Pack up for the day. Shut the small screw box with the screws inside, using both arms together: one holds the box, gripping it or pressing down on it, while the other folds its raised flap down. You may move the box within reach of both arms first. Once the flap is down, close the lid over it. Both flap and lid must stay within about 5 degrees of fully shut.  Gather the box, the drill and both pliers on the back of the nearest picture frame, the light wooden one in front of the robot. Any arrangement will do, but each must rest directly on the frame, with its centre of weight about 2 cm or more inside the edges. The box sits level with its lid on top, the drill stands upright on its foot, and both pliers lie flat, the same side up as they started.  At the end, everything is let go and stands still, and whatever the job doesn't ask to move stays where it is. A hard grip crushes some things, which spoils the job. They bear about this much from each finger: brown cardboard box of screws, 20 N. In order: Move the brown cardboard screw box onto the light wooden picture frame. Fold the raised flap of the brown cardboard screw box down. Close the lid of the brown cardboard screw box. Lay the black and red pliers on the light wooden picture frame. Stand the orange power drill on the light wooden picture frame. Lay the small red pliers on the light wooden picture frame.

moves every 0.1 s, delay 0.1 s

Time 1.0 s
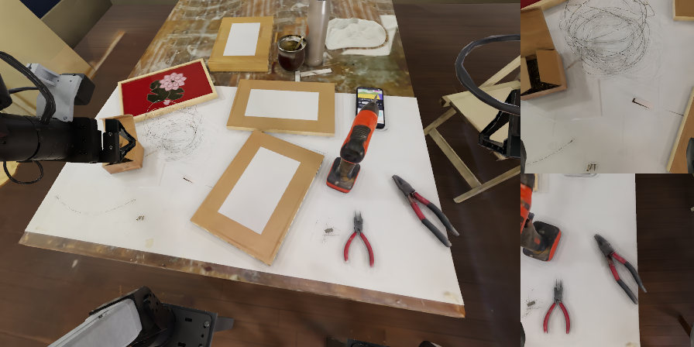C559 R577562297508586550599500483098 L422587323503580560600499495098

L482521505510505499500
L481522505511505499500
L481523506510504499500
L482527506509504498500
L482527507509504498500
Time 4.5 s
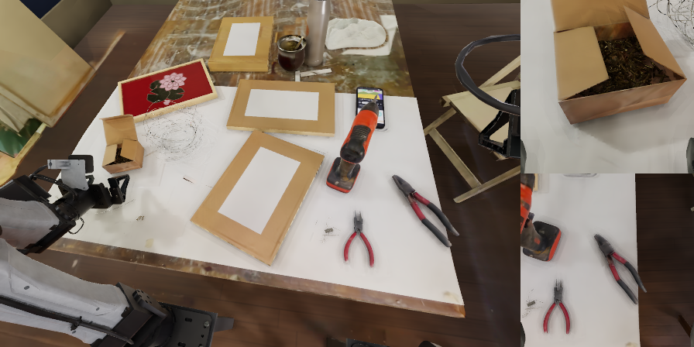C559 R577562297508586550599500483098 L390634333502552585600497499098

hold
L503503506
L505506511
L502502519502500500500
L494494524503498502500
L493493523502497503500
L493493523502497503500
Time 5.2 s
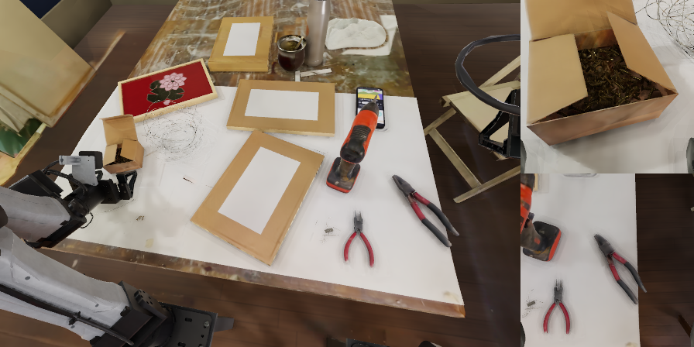C559 R577562297508586550599500483098 L393636338505551586600497496098

L495496521502497502500
L496498520501497502500
L498504514499492500500
L502510510497488498500
L495503517499484499500
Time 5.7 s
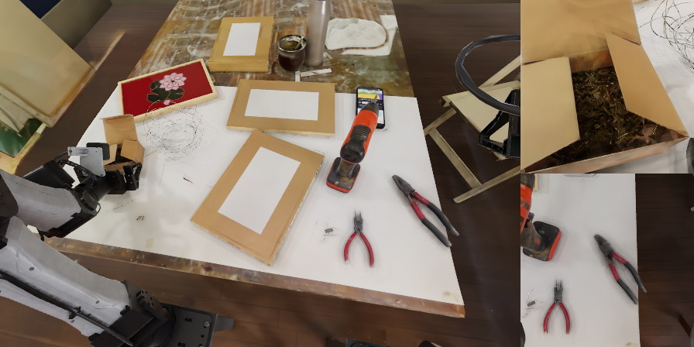C559 R577562297508586550599500483098 L394637345500549587600499500098

L487497524501482499500
L486495521501486499500
L491501509499490498500
L496506497498494498500
L496506495498496499495
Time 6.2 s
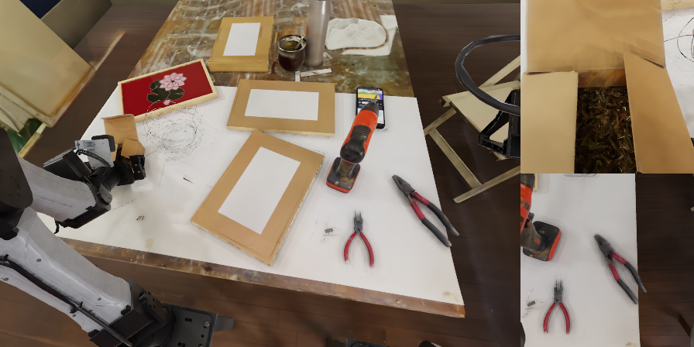C559 R577562297508586550599500483098 L394638350489550586599497514098

L497505496498497500495
L497503497499497500495
L498503497499498500495
L498503498499498500495
L499503498
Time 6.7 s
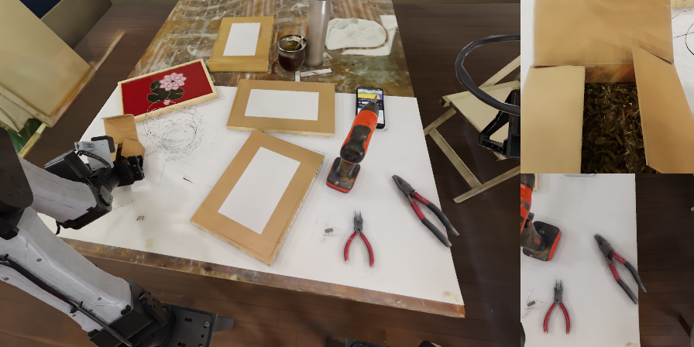C559 R577562297508586550599500483098 L393638350487551585599497517091

L499503498
L499503498
L499503498
L499503498
L499503498
L500502498
L500495498
L500487499
L500476499
L498464500
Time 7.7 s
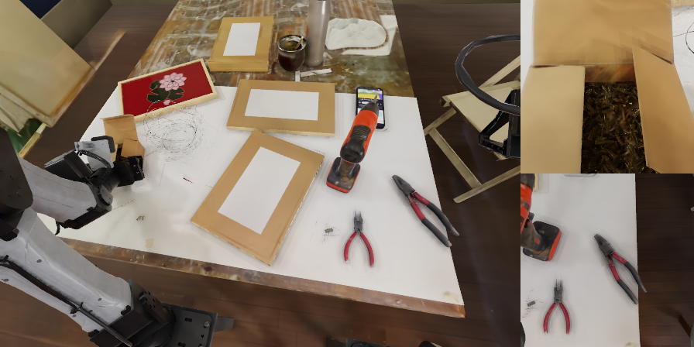C559 R577562297508586550599500483098 L394638349487553584598497518091

L497460504503501501500
L495454508506501503500
L493455512509501504500
L491457515510501505500
L491458516511501506500
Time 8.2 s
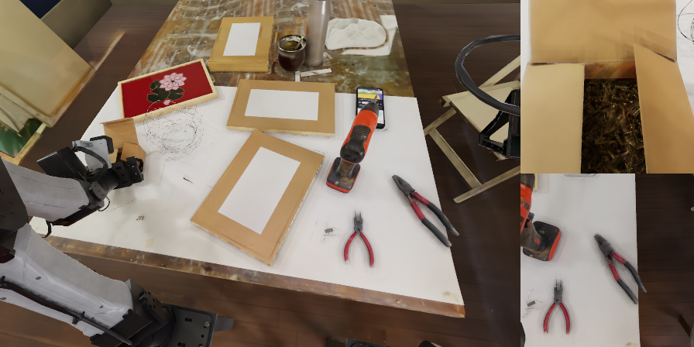C559 R577562297508586550599500483098 L396638345488561579598494519091

L491457517511502506500
L490457517511502506500
L490457517511502506500
L491460517511502506500
L494470513508502505500
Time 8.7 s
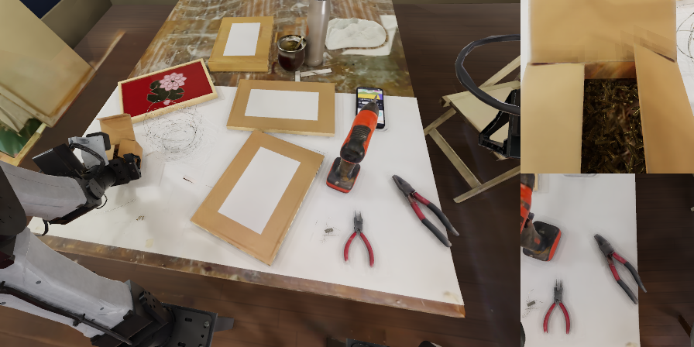C559 R577562297508586550599500483098 L394633346487557581598495519091

L498485507505502502500
L500495503
hold
hold
hold
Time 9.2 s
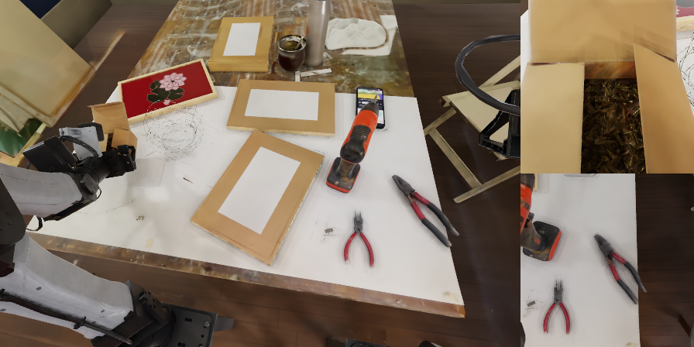C559 R577562297508586550599500483098 L394627349487552584598496517091

hold
hold
hold
R490504501501498501495 L503496490499502500500
R480508502503496502495 L506490481499505500500
R469512502505493504490 L510483470500508501500
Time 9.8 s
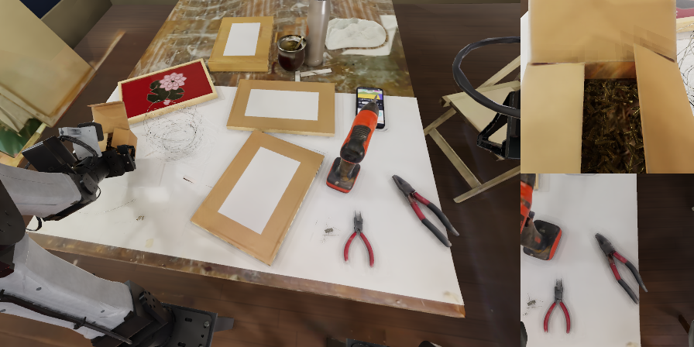C559 R576564297507587549599501484095 L394626348488552584599496516091

R464511500506493505493 L515481463500511501500
R460510499507493506490 L522488458499513499500
R459511501507493507493 L527492459498515499500
R459513501506493507490 L531493460499516499500
R460514500506493508493 L534493462500518499500
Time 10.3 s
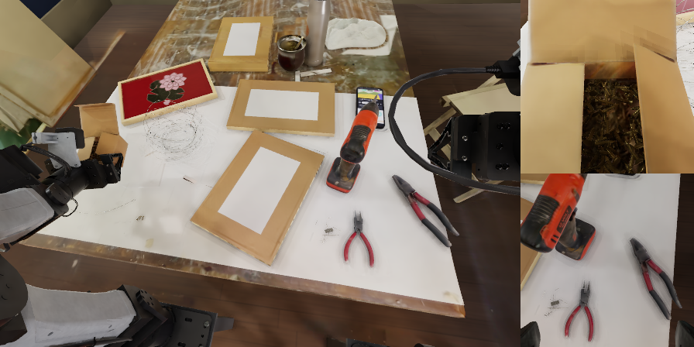C559 R563569298498584555600504496080 L396616337495552586600497508091

R460514500506493508490 L538495464500519499500
R460513500506493508493 L541498466500520499500
R460513500505492508490 L546501469501521499500
R460513499505493508492 L547504471501522499500
R460514499505493508489 L550507474501522498500
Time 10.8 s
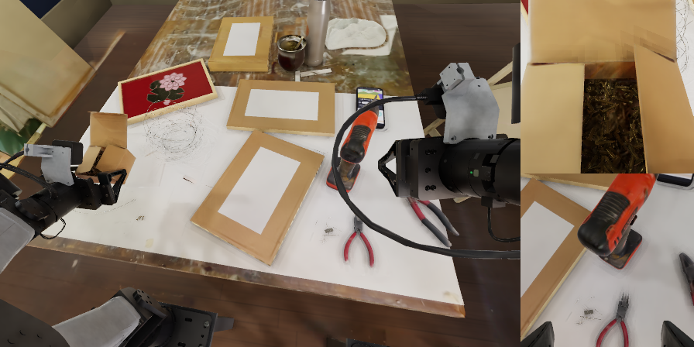C559 R545577300484578560599512512062 L408610322513553584599498486091

R461513499505493507493 L552510477502522498500
R463514499504493507490 L553513481502522497500
R464514500504494506493 L555515483501521496500
R464515499505494506490 L557518486500521495500
R464514499505494506493 L558520487499520495500
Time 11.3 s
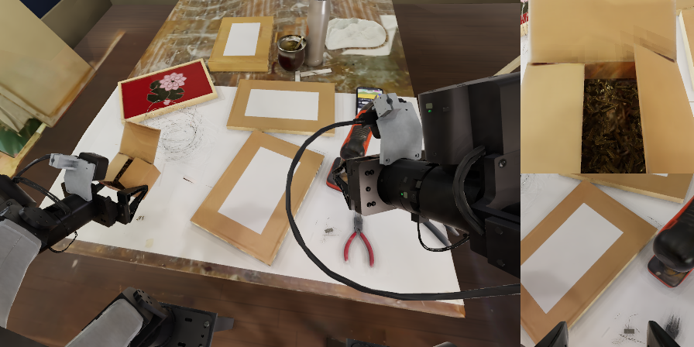C559 R527583301468571562594519527045 L423611315531553579593502463091

R466515499504494506490 L557522487498519493500
R467514500504494506493 L556523487497518493500
R466516501504494505490 L554522487497517493500
R465519501503494505492 L554522486496517493500
R465521501503494504490 L553524485494515492500
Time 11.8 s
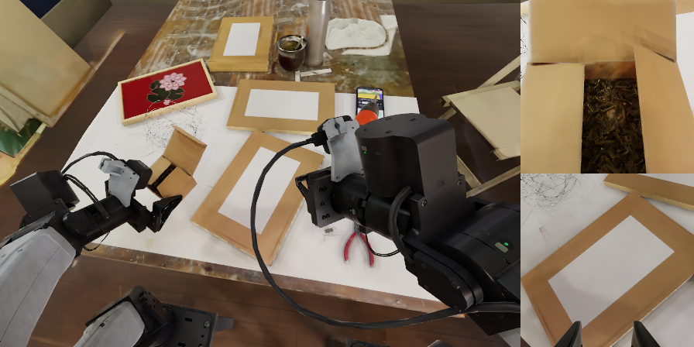C559 R511589301454562563588523541028 L443615314549551571580506440091

R466521501503494504493 L551526484492514492500
R466520500503493504490 L549527483490513493500
R466521500502493504493 L547528482489513493500
R466521500502493503492 L544532482489512494500
R465521499502493503494 L542538481487511495500
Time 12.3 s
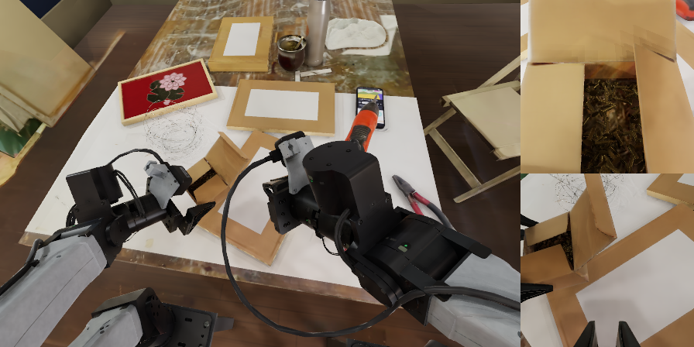C559 R495596302442554561581525553012 L462618314565548559564508424091

R467523500502493503495 L528544481486506496500
R470525501502494503500 L515547481485502496500
R481521500500497501500 L505541482486499497500
R486521500499498500496 L504530481487499498500
R488517503 L505521481489500498500
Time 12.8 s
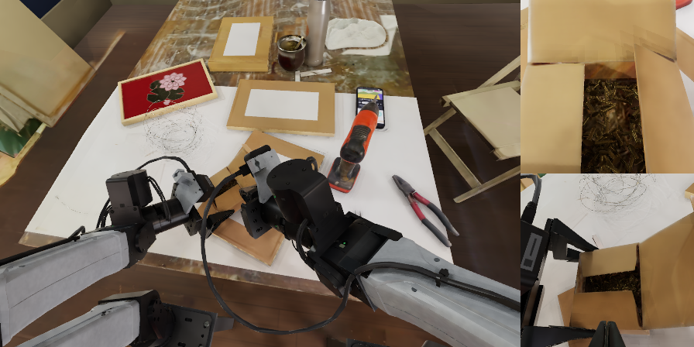C559 R483604304435549558575526561001 L470628313570548553558505419091

R489519503 L505517483491500498500
R491519501498499500500 L505517483491501498500
R495513500 L504516483491501498500
R495510500 L504516483491501498500
R496509501 L504514485492501498500
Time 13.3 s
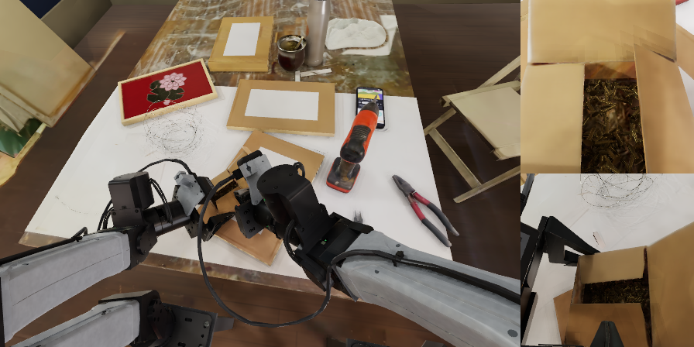C559 R480609305434549558574526562000 L470629312570549552558503419091

R496510501 L503510489494501498500
R496511501 L502505494496500498500
R496510501 L501501497
R496511500 L501500498
R497508499
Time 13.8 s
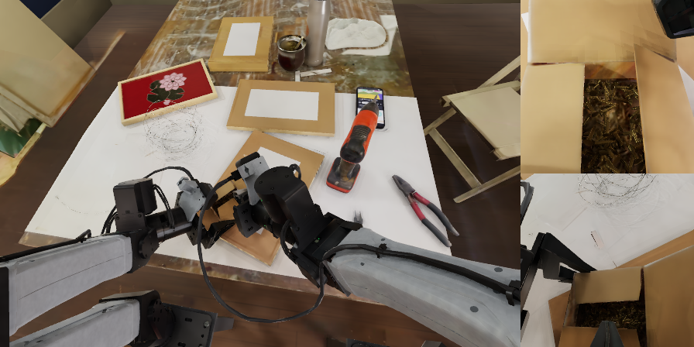C559 R479612307434549558574526562000 L471632309570552549559497419091

R498505498
R498503498
R498503498
R498503498
R498503498
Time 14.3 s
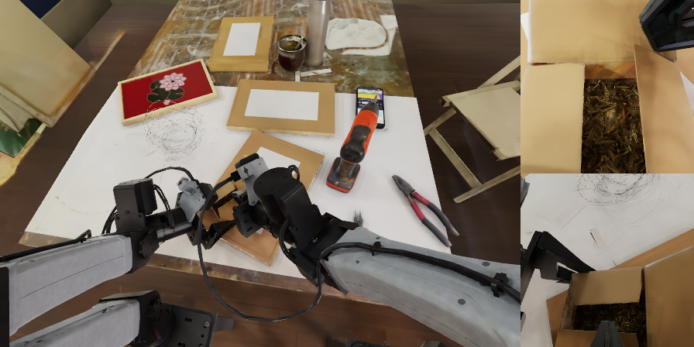C559 R478614307434549558574526562000 L471632308571551548558496419091

R499503498
R499502499
hold
hold
hold
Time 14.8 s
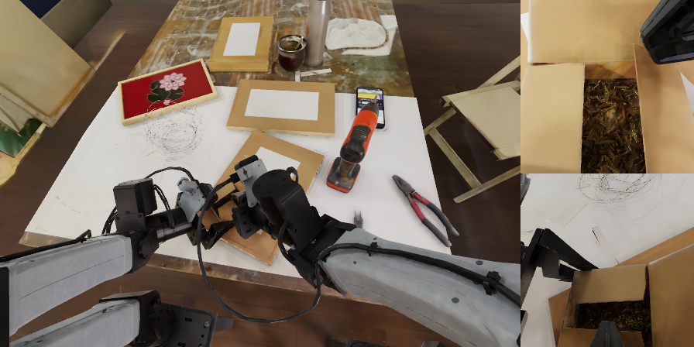C559 R478614306434549557574527562000 L471632308571551548558496419090

hold
L500505501
L500510501
R501508499499500499500 L500509500
R501517499497500497500 L500505499
R502525498495500495500 L499505498
R502526497495500495500 L499504499
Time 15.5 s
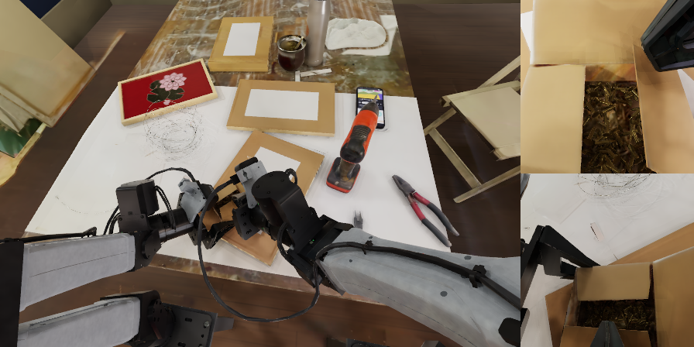C559 R478617306435551556574527562000 L472634309572550548558496418091

R502522498496500495500 L499504499
R503520498496500496500 L498504498
R503513499497500497500 L498504499
R502508499 L499504499
R505497496 L499504498
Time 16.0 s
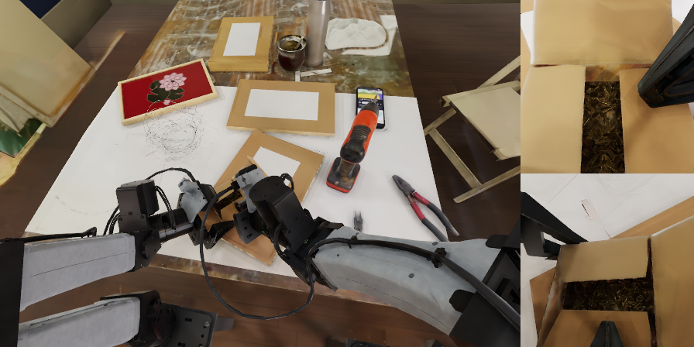C559 R478624306437556554575527561000 L472634309572550548558496418091

R508486493499500499500 L499504498
R518480491501500500500 L499503499
R525477491 L499503499
R530482492503500501500 L499503499
R533487495 L499503499
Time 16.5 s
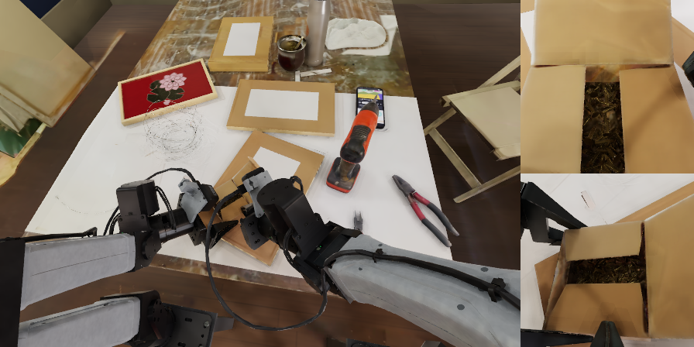C559 R483621302438557553576526560000 L472634309572550549558496418090

R533493502503499501500 L499503499
R531494509504498502500 L499503499
R525491521505497502500 L499503499
R519487529506496503500 L499503499
R508488533506496502500 L499503499
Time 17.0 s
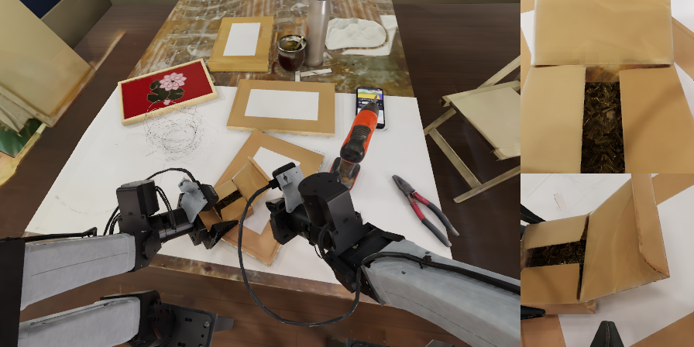C559 R497620305439556556577526557000 L472634309572550549558496418090

R499491535505496501500 L499503499
R487491531503496501500 L499502499
R482491528501497500500 L499502499
R479475519503498501500 L499502499
R477457513506499503500 L499502499
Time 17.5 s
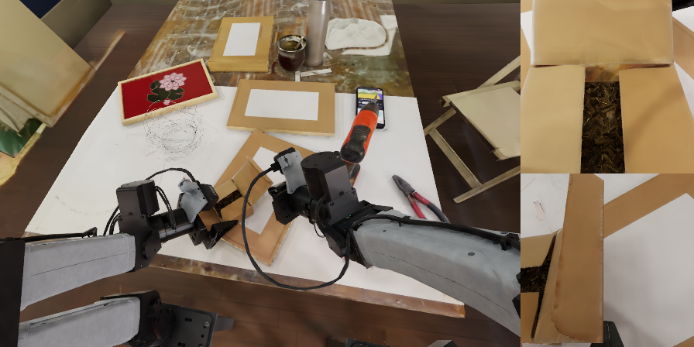C559 R497623315439558554577527558000 L472634309571550549558496419091

R479453511509499505500 L500502498
R474447506510499506500 L500502498
R473447502508500506500 L500502498
R472454495506501504500 L500502498
R473463492505502504500 L500502498
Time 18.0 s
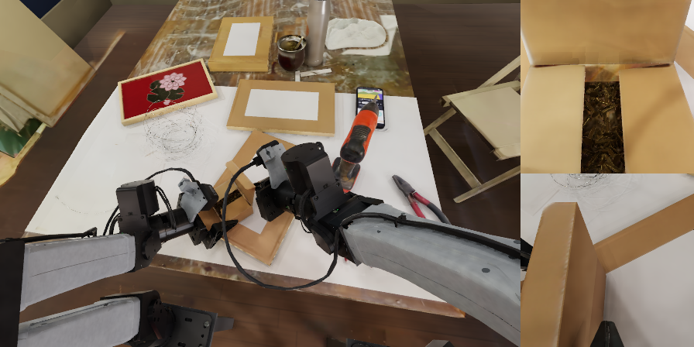C559 R489616313437557553575526561000 L471634309571550549558496419091

R477484489503503502500 L500502498
R482500488501504500500
R488505491501504500500
R491515492500504499500
R491524492499504498500
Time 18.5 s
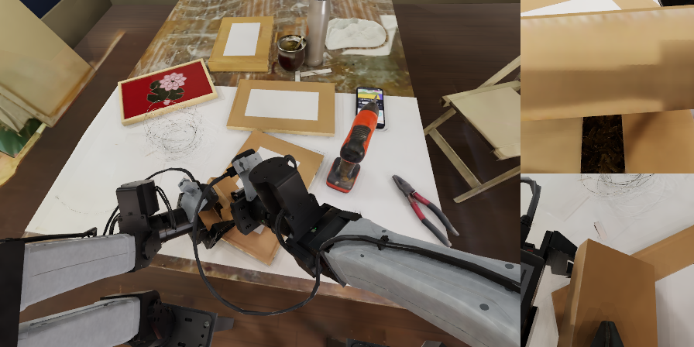C559 R478612306435554553573526563000 L471634309571550549558497419091

R493528494498503498500
R496528497499503498500
R501525501499503499500
R503523501499503499500
R504516501
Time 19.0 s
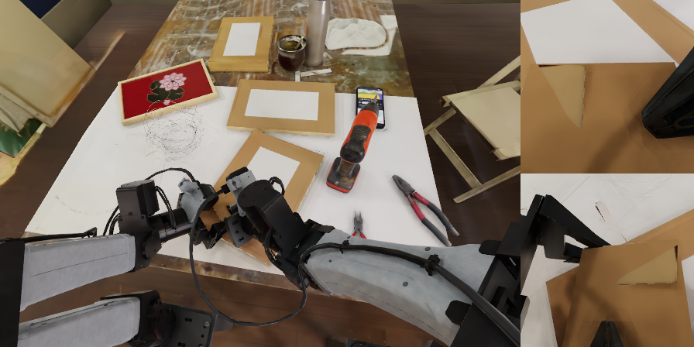C559 R474623304436555554574526562000 L471634309571550549558497419091

R504511501499502498500
R505501499499502497500
R505492499499501497500
R505480498499501497500
R504469498
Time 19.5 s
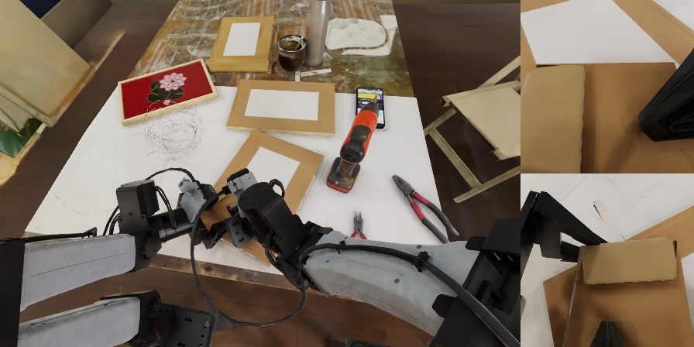C559 R474623303437556554575526561000 L471634309571550549558497419091

R501468502
R501464502504501504500
R503464501505501504500
R505466499504501504500
R506471498503501503500
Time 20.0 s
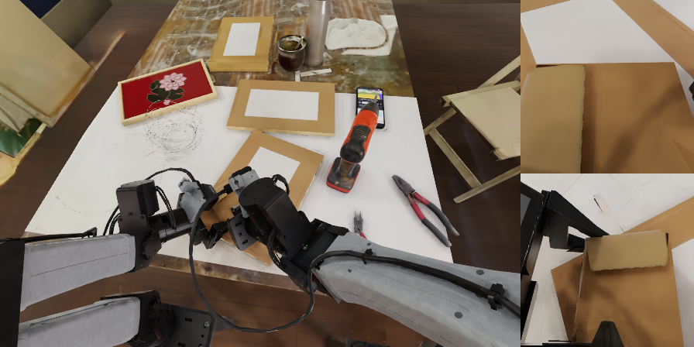C559 R477618301438559552576526560000 L471634309571550549558497419091

R505479499502501502500
R506483499502501502500
R507485498
R508486497
R509487496
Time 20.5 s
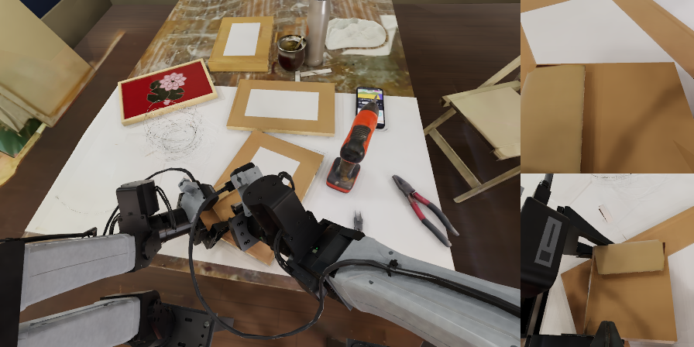C559 R478613300437557553575526560000 L471634309571550549558497419091

R509488496
R508489497
R506490499
R505492500
R505493500
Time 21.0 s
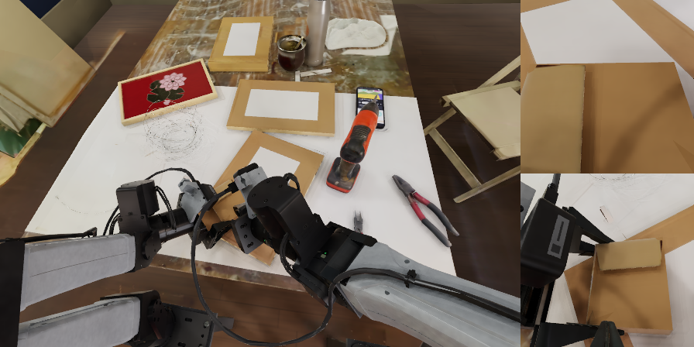C559 R480611298437557553575526561000 L471634309571550549558497419091

R505493500
R505493500
R503493501
R502497501
hold
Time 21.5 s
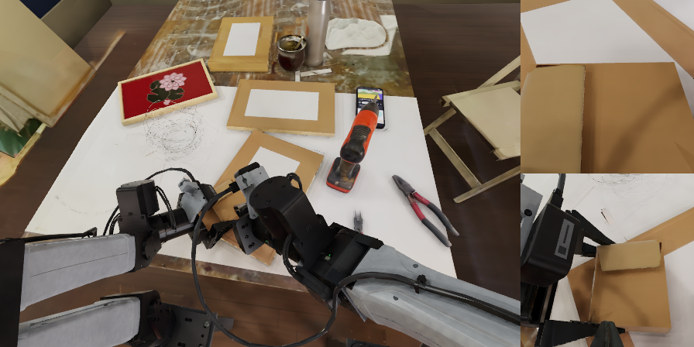C559 R480610298437556554575526561000 L471634309571550549558497419091

hold
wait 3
R512498499499500498514 L500501499500501501508
R523497497497500496509 L500501499500501501508
R532493497497500495513 L501497502501501499505
R534491496497499495507 L502491506503501497500
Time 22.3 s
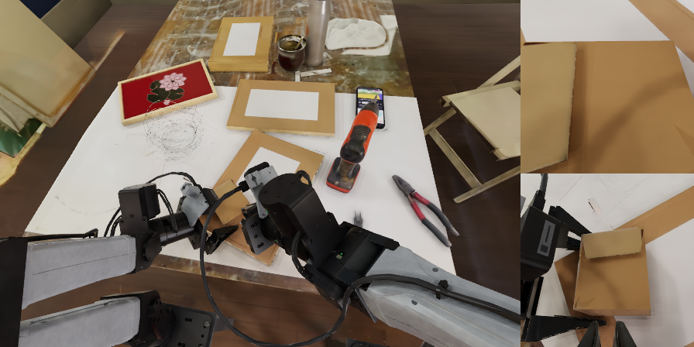C559 R487610297441561553578526557012 L471637307569554548559496419098

R535492495496498495515 L495489500503500497500
R534492495496497495511 L487488494503500496500
R532491495496497495514 L483479491505501497500
R531488496497496496510 L482472492506503498500
R530483500499496496514 L480463496509503499500
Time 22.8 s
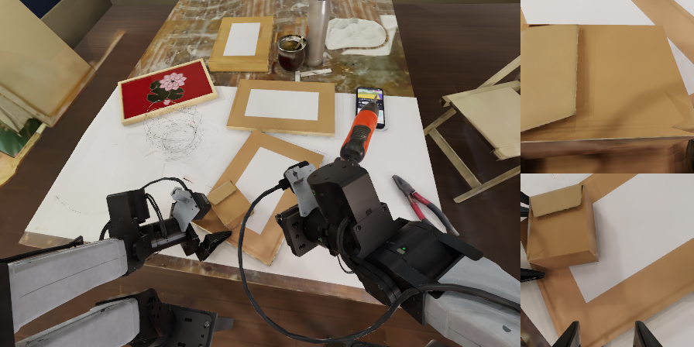C559 R506611294451573547583523551034 L467636302570555546560490421098

R529479503500495497510 L478455501514504501500
R529479505500495497512 L477448511516499505500
R530482505500495496508 L476445518516494508500
R530484506500494496511 L478447521510487510500
R531485508500494495508 L480452520503482510500
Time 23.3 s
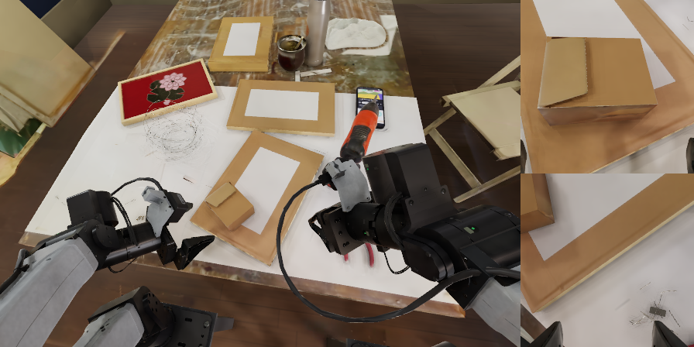C559 R523609292459582540586521546055 L460623298568556548563489424098

R532486510500494495509 L480456519497477508500
R532490511499494495506 L481458517493475506500
R533494512498493494507 L480458516492473506500
R534496514498493494505 L479457516492472507500
R535497516499493494505 L478457515492471507500
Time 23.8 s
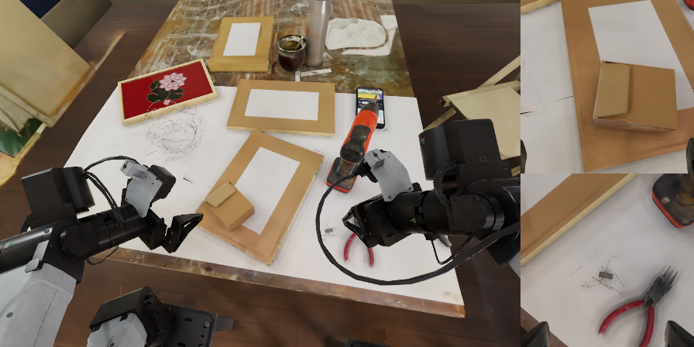C559 R540608293467588533589517543069 L455609302548565559580495440098

R535498517498494494500 L477456515493470507500
R536500517498494493500 L477459514495471507500
R537502519497495493500 L478462513496473506500
R539505519497496492500 L482472510499479504500
R540506520496496491500 L486478509502486503500
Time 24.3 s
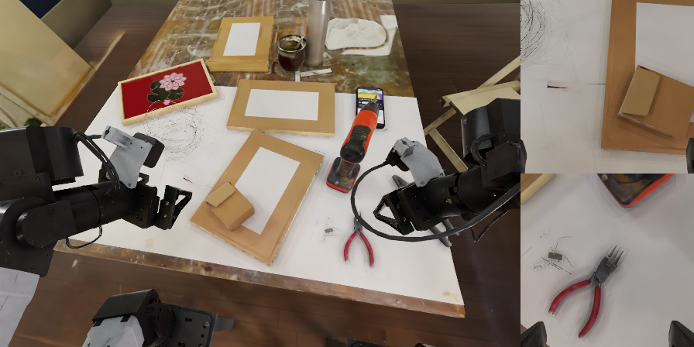C559 R555610297473593527590514542073 L450598305526576559593496464098

R541507519496496491500 L490483506504491501500
R542508520495497491500 L494482506505494501500
R542508520495497491500 L496481505506496500500
R542509519495497491500 L497481505506497500500
R542511519494497491500 L498484504505498500500
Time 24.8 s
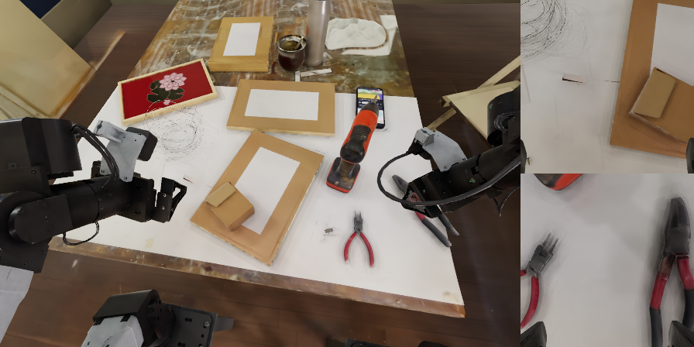C559 R572614303482596520591508541073 L448596306519577560596497473098

R541512518494498491500 L498490503503498500500
R530510514496498493500 L499495502
R521514511497498495500 L499498501
R515517511498498496500
R513519512499498497500
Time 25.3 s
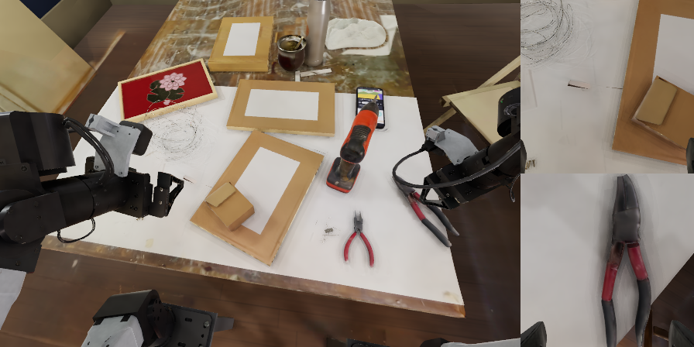C559 R582618306490599513591504541073 L447594307518576562597498475098

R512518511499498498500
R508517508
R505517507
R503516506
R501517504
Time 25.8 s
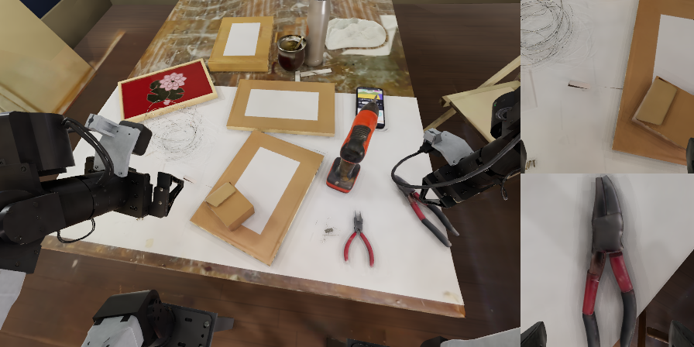C559 R585623309492599513591502541073 L447594307518576562597498475098

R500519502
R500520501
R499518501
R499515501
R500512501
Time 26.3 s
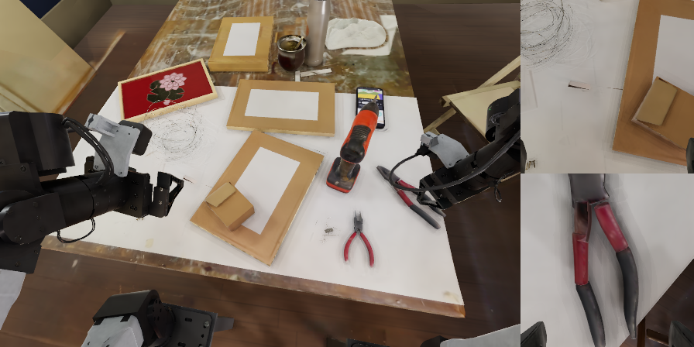C559 R586626310492599513591502541073 L447594307518576562597498475098

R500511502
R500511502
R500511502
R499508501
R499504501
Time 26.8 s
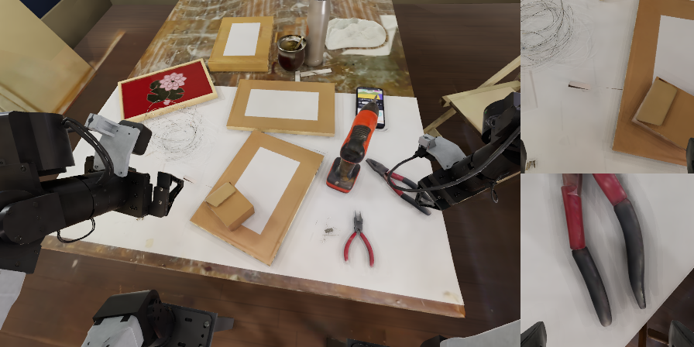C559 R586628310492599512591503541073 L447594307518576563597498475098

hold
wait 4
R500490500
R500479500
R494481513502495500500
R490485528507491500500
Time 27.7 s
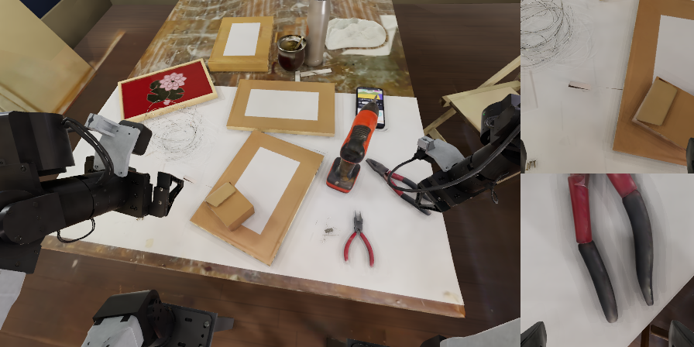C559 R585628309491599509591505542073 L447594307518576563597498474098

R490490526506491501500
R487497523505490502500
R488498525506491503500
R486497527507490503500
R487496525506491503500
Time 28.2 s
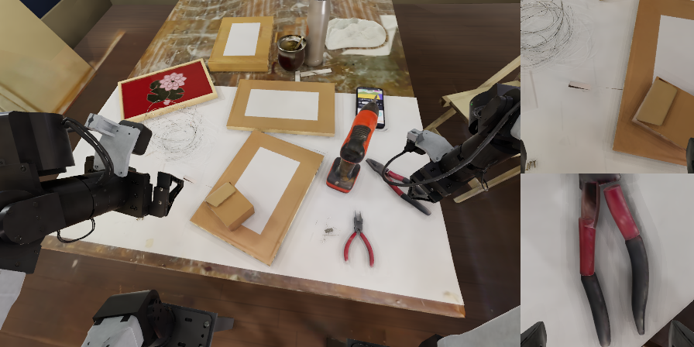C559 R582628315490599511585503552073 L447594307518576563597498474098

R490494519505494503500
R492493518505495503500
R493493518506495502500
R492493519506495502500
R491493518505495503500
